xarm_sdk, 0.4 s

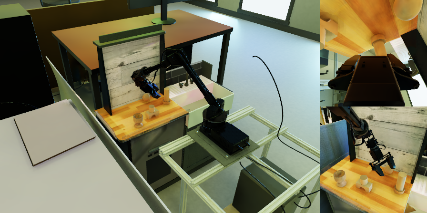R 375 39 84, -14 -65 -74, 89 -41 19, 49. Camera -579 638 766, 69 -45 -56, -54 -84 0
arm.set_servo_cartesian([375.1, 38.9, 83.9, 165.5, 39.7, 56.1])
arm.set_gripper_position(746)

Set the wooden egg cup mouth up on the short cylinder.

arm.set_servo_cartesian([354.6, 88.3, 95.9, 166.1, 26.4, 44.9])
arm.set_gripper_position(747)
